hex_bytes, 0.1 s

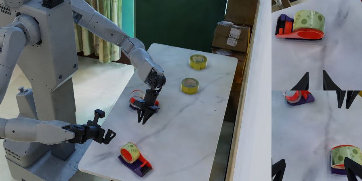R -135 1247 1288, 55 54 64, 79 -8 -61, 89. L 29 1255 1365, -33 84 -42, -78 0 62, 20. Base. Head 0 54. Camera 1408, 0 62 79, 100 0 0

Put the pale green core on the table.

80080080080080080002F800800800800800800C328407F57F7800800
